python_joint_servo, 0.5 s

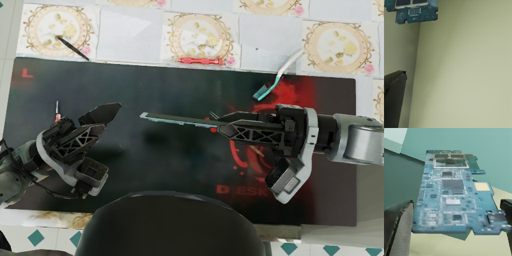R joints -34 -52 9 -9 -60 -66 -19, 208 -27 277, 0 100 -1, -35 1 94, 46. L joints -22 84 -65 -10 55 13 78, 211 136 222, 48 -79 38, 58 -3 -82, 66. Camera 120 6 750, 16 2 -99, 11 -99 0
right.servo_j([-0.592, -0.914, 0.149, -0.162, -1.046, -1.149, -0.327])
right.gripper.move(0.046)
left.servo_j([-0.385, 1.470, -1.139, -0.176, 0.959, 0.234, 1.360])
left.gripper.move(0.066)

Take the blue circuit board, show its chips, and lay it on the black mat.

right.servo_j([-0.711, -1.103, 0.621, 0.012, -0.235, -1.182, 0.022])
right.gripper.move(0.041)
left.servo_j([-0.407, 1.439, -1.143, -0.020, 0.941, 0.148, 1.442])
